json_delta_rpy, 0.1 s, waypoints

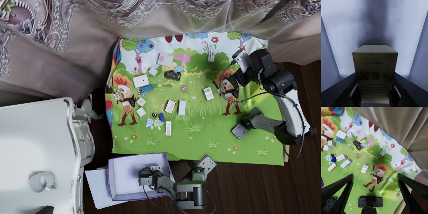R 276 -239 327, 50 -1 -86, -1 -100 0, 98. L 162 375 -55, 7 9 -99, 78 -63 -1, 43. Camera 335 159 1288, 6 -6 -100, -70 -71 0

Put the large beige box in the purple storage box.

{"right": {"position": {"x": 0.0, "y": 0.0, "z": 0.1}}, "left": {"position": {"x": -11.2, "y": -12.5, "z": -13.1}, "rotation": {"roll": -2.4, "pitch": 1.6, "yaw": 0.0}, "grip": 0.83}}
